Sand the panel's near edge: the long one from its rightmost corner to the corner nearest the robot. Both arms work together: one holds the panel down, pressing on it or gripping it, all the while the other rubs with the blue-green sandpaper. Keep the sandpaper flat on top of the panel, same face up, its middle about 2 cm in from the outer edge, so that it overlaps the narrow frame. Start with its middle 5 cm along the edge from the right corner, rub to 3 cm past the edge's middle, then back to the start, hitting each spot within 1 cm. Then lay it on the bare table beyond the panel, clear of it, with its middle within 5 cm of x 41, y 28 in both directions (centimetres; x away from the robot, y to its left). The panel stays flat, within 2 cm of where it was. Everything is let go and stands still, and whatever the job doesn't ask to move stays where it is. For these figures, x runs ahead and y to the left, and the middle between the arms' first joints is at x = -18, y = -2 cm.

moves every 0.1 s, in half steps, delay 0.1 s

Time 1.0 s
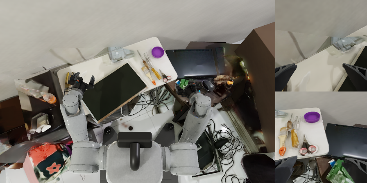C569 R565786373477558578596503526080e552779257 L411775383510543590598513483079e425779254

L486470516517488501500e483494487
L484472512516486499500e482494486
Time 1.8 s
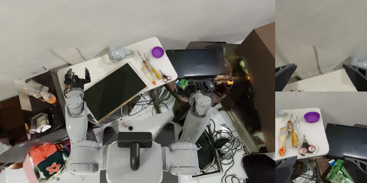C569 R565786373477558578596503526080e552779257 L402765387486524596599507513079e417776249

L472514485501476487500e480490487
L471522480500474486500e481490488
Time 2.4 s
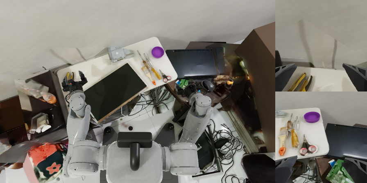C569 R565786373477558578596503526080e552779257 L391773380463530588591491541079e411773246

L480556453484474486500e481488488
L484558449483476487500e484488489
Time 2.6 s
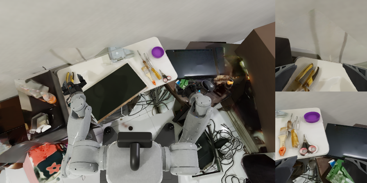C569 R565786373477558578596503526080e552779257 L389779375456537582585488551079e409772245

L488560446482478486500e484490489
L488560444481478488500e485490491
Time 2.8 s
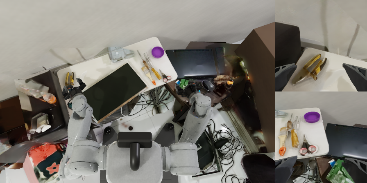C569 R565786373477558578596503526080e552779257 L387785369451545575580488559079e408771244

L492556442479480489500e486490492
L497554443477482491500e487490494
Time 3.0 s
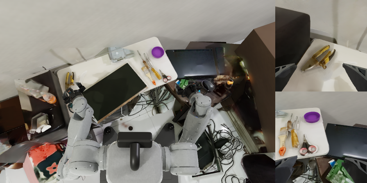C569 R565786373477558578596503526080e552779257 L385791363448552567574489566079e406770243

L498546444480484494500e487492494
L500542448481486493500e489492493
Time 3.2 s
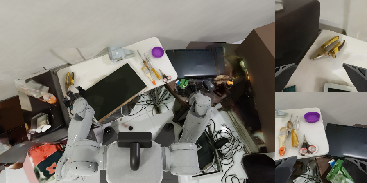C569 R565786373477558578596503526080e552779257 L385797357445559559569492572079e405770242

L501536450484488493500e491494494
L501528457486490497500e492494495
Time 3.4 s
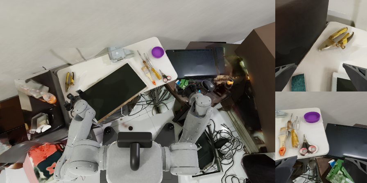C569 R565786373477558578596503526080e552779257 L385801352444564552565495576079e404769242

L502522466486492497500e494496499
L501516476491494496500e496498500
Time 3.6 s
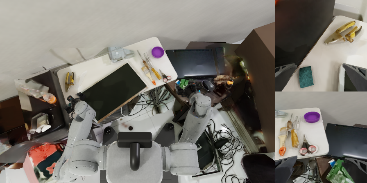C569 R565786373477558578596503526080e552779257 L385804347443567547562498578079e403768241

L501508487e497498499
L501502494e497498499
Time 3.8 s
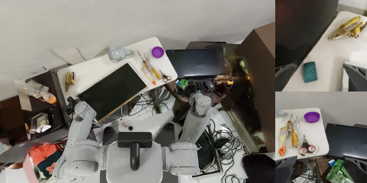C569 R565786373477558578596503526080e552779257 L385805345443569544561499580079e403768241

hold
hold
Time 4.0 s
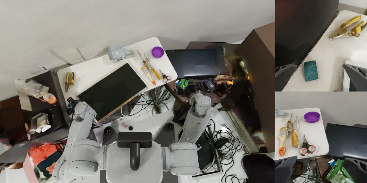C569 R565786373477558578596503526080e552779257 L385805345443569544560500580079e403768241

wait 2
L498504497498498501464
L494508494498496501464
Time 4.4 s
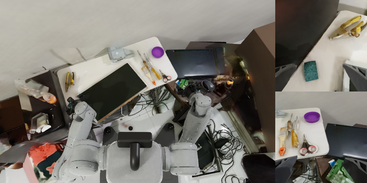C569 R565786373477558578596503526080e552779257 L385805345443569544560500580073e403768241

L492508495500496500477
L492508495500496500494e525514494
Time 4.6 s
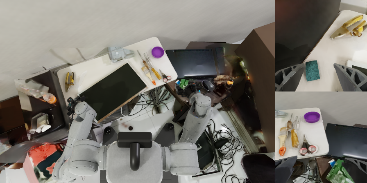C569 R565786373477558578596503526080e552779257 L385806344442569543559500580046e403768241

L491508494e531516492
L496510493
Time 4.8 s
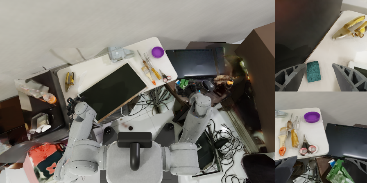C569 R565786373477558578596503526080e552779257 L384806344441569542559500581044e405769240

L494508494500496500500
L494508494500494500500
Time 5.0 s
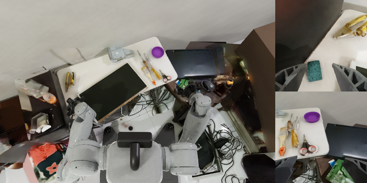C569 R565786373477558578596503526080e552779257 L383807343441569542558500581043e407770240

L493510493e528514496
L491508494500496500500e533516496
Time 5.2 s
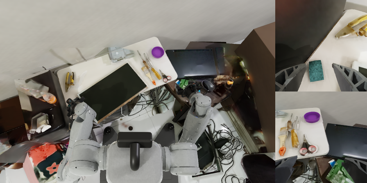C569 R565786373477558578596503526080e552779257 L383808343440569541557500582043e408770239

L492512491
L495506496497496499500
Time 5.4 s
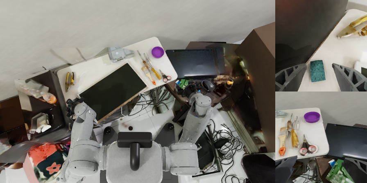C569 R565786373477558578596503526080e552779257 L382809342440569540556500583043e411772239

L498508497e522510501
L501510502e527512497
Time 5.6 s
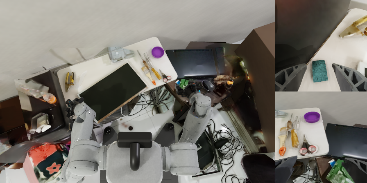C569 R565786373477558578596503526080e552779257 L381809342439569539555501584043e412772239

L500514500
L497514499
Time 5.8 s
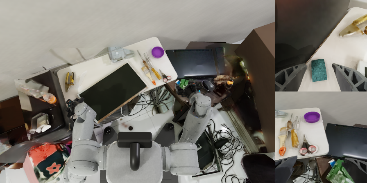C569 R565786373477558578596503526080e552779257 L382810342439570539554501584043e414773239

L499514498
L501514497e525508494
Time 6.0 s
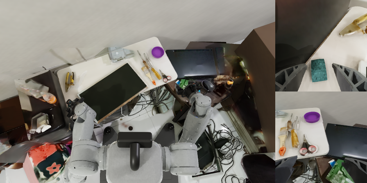C569 R565786373477558578596503526080e552779257 L381811342439570539554501584043e415774239

L502514499e530510495
L502514499
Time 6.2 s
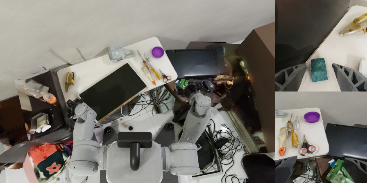C569 R565786373477558578596503526080e552779257 L382812342439569539555501584043e417774239

L497512499
L498512501
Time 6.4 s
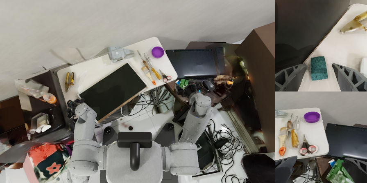C569 R565786373477558578596503526080e552779257 L382814342439570539554501584043e418775239

L499514498e518506495
L502514499e523506495
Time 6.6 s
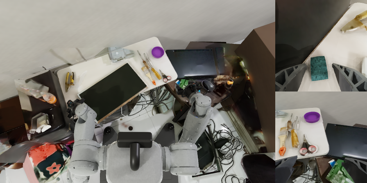C569 R565786373477558578596503526080e552779257 L381815342439569539554501584043e419775238

L501512497
L499508498
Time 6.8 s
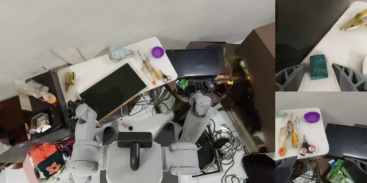C569 R565786373477558578596503526080e552779257 L382816342439570539554501584043e420775238

L500510500
L500512500
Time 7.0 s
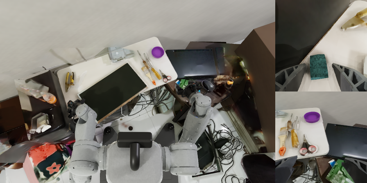C569 R565786373477558578596503526080e552779257 L381816342439570539554501584043e421775238

L500512500e517504497
L500512500e519504497
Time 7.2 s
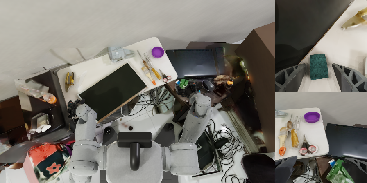C569 R565786373477558578596503526080e552779257 L381817342439569539554501584043e421776238

L502516496
L500500500500500500500
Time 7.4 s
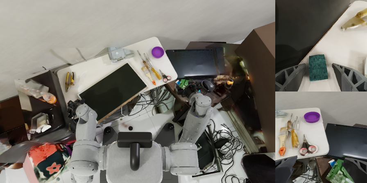C569 R565786373477558578596503526080e552779257 L381817342439569539554500584043e423776238

L500500500
hold
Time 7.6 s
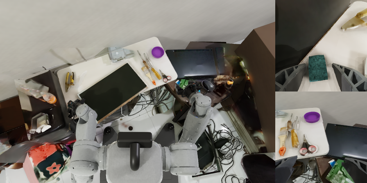C569 R565786373477558578596503526080e552779257 L381817343439569539554500584043e423776238

hold
L502498499
L501496497
L502496499500500500473
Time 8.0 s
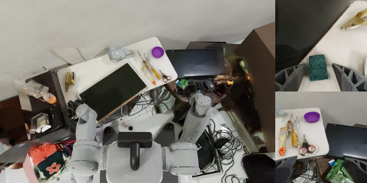C569 R565786373477558578596503526080e552779257 L381817342439569539554501584043e423776238

L502500499500500500473
L502500499500500500484
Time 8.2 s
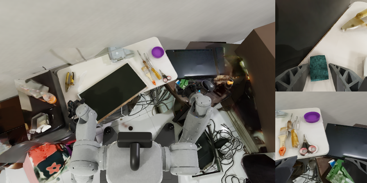C569 R565786373477558578596503526080e552779257 L381817342439569539554500584029e423776238

L502500499500500500490
L500500500500500500490
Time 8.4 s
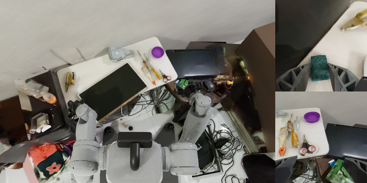C569 R565786373477558578596503526080e552779257 L381817342439569539554500584026e423776238

L500500500500500500490
L511468503
L523434507
L519448512
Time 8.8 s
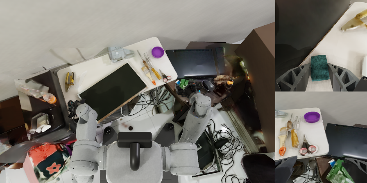C569 R565786373477558578596503526080e552779257 L383813342439569538554502584026e424776239

L508480509e518506505
Le514504500
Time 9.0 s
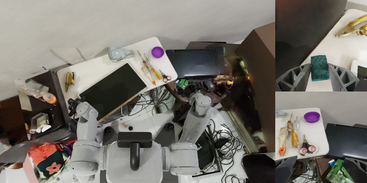C569 R565786373477558578596503526080e552779257 L384809343439569539554501584026e425777240

hold
hold
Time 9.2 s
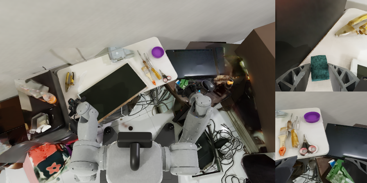C569 R565786373477558578596503526080e552779257 L384809343439569539554501584026e426777240

hold
R483504506497494499460 L523496507500506500490
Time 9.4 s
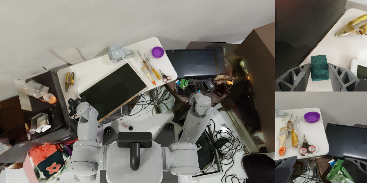C569 R565786373477558578596503526080e552779257 L384809343439569539554501584026e426777240

R465506515496490498460 L546494513500510500490
R443510526493484497460 L579494521500520500490
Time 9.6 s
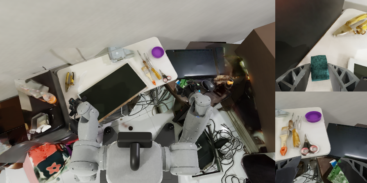C569 R563786373475559577596503529057e553779258 L387808344440569540556501583026e427778240

R430512532491480496461 L599494525500528500490e529504494
R417514538490476495473e502494556 L615496529502536499490e526502488
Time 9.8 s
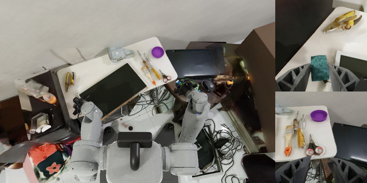C569 R557788376471561573594503534027e554779261 L395807346443568545562501578026e428778240

R410514540490472492489e493492564 L623498531501540497490
R400512544491472494500 L623498531499544498490
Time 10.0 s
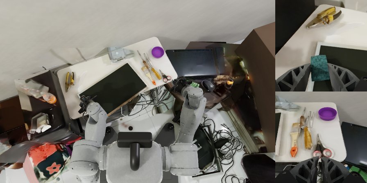C569 R549790379467565568591502542006e555778266 L407807350449568553572500569026e430778239

R401512546491472494500 L623498531500546500490
R403516545490472492500 L622498532500548500490
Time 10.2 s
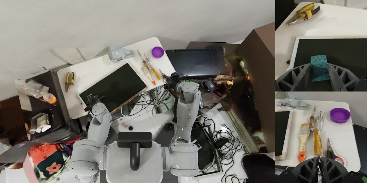C569 R539791384462568562586502551004e554777273 L419806353459569560582500557026e429778239

R407516544490474492500 L623500531500550500490
R406516543492476491500e472476572 L622498532500550500490
